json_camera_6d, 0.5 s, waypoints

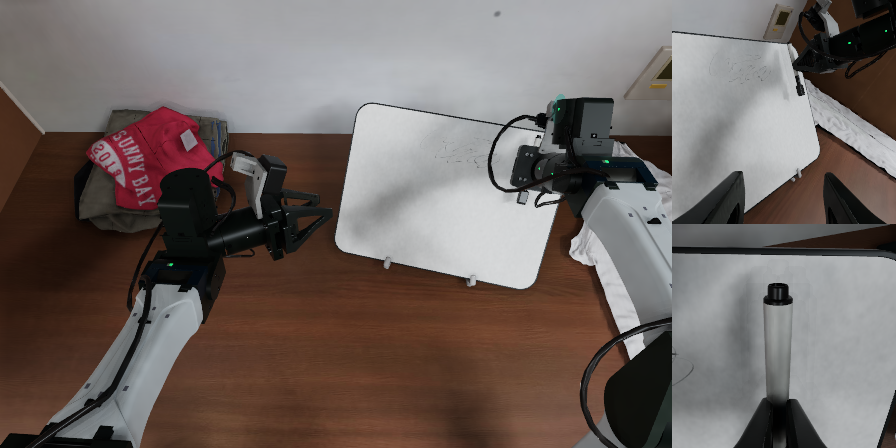R 341 -97 742, 14 -19 97, 98 20 -10, 9. L -27 -24 624, 90 -28 33, 43 48 -77, 39. Camera 811, 0 -49 -87
{"right": {"position": [0.341, -0.097, 0.742], "rotation": [0.171, -0.963, -0.210, 0.976, 0.196, -0.100], "gripper": 0.009}, "left": {"position": [-0.027, -0.024, 0.624], "rotation": [-0.061, -0.832, -0.551, 0.430, 0.476, -0.767], "gripper": 0.039}}

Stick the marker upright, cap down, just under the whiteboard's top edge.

{"right": {"position": [0.342, -0.102, 0.744], "rotation": [0.173, -0.961, -0.214, 0.973, 0.200, -0.112], "gripper": 0.003}, "left": {"position": [-0.027, -0.024, 0.624], "rotation": [-0.060, -0.832, -0.552, 0.430, 0.477, -0.766], "gripper": 0.040}}
